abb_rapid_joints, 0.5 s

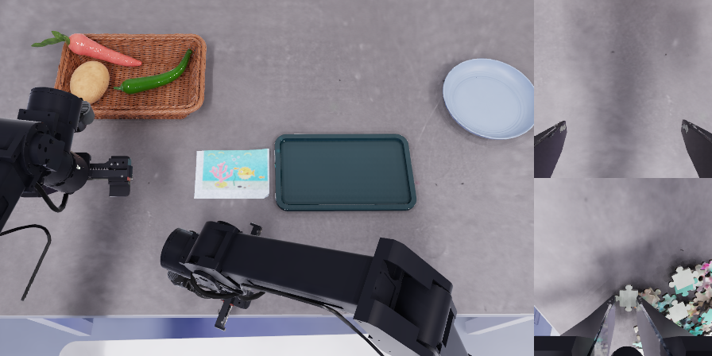R joints 66 119 86 -62 11 -1, 180 13 15, 12 -17 -98, 91 -38 18, 16. L joints -7 86 73 -62 -2 -7, 312 264 139, 24 0 -97, -1 -100 0, 87. Camera -4 -3 848, 41 -2 -91, -3 -100 1
T_ROB_R: MoveAbsJ [65.5,118.9,85.7,-62.1,11.5,-0.5], vmax, fine, tool0;
T_ROB_R: g_MoveTo 16.1;
T_ROB_L: MoveAbsJ [-7.0,86.2,72.9,-62.3,-2.4,-7.4], vmax, fine, tool0;
T_ROB_L: g_MoveTo 86.7;

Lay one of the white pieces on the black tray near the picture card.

T_ROB_R: MoveAbsJ [65.6,118.8,86.4,-63.1,11.4,-0.5], vmax, fine, tool0;
T_ROB_R: g_MoveTo 15.1;
T_ROB_L: g_MoveTo 87.8;
